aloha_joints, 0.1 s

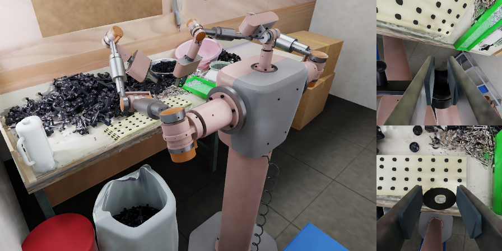R joints 8 92 12 -79 72 95 72, 493 -14 157, 41 8 -91, 13 -99 -3, 39. L joints -158 -99 106 -58 -68 117 -82, 541 90 189, -34 -64 -69, 58 -72 39, 14. Camera -487 752 740, 63 -53 -56, -64 -77 0
[-2.765, -1.736, 1.849, -1.007, -1.182, 2.038, -1.431, 0.18, 0.135, 1.613, 0.213, -1.372, 1.257, 1.649, 1.251, 0.49]

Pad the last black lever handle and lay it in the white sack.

[-2.765, -1.736, 1.849, -1.007, -1.182, 2.038, -1.431, 0.00, 0.192, 1.667, 0.208, -1.421, 1.192, 1.647, 1.338, 0.47]
